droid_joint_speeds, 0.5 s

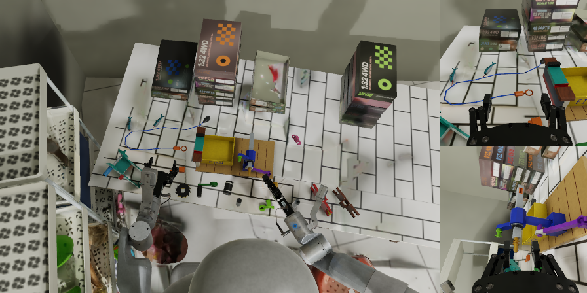R joints 5 58 -59 -112 122 -26 17, 413 -110 112, 85 52 -8, 4 -23 -97, 29. L joints 22 8 -2 -121 -6 25 -8, 459 229 125, 96 -13 -27, -13 -99 0, 69. Camera 68 54 1236, 38 -1 -93, 2 -100 2

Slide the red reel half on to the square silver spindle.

[0.02, 0.56, 0.05, -0.19, -0.29, 0.17, -0.20, 0.56, 0.00, 0.00, 0.00, 0.00, 0.00, 0.00, 0.00, 0.00]
